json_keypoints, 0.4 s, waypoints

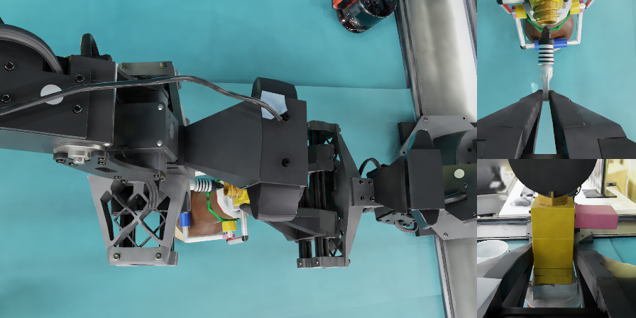R -42 -19 212, 7 99 10, 100 -7 -1, 25. L -34 70 233, -4 -46 -88, -99 10 0, 3. Camera -114 199 696, 19 -38 -90, -9 -92 37
{"right": {"points": [-50.7, -137.8, 199.7, -64.9, -17.2, 212.1, -19.5, -20.4, 211.9]}, "left": {"points": [-28.9, 125.9, 338.9, -45.9, 71.4, 232.7, -22.7, 69.0, 232.8]}}

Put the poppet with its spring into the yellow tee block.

{"right": {"points": [-50.7, -137.8, 199.7, -52.0, -18.0, 212.1, -32.1, -19.5, 211.9]}, "left": {"points": [-29.6, 124.5, 336.7, -44.6, 69.4, 230.6, -24.7, 67.4, 230.8]}}
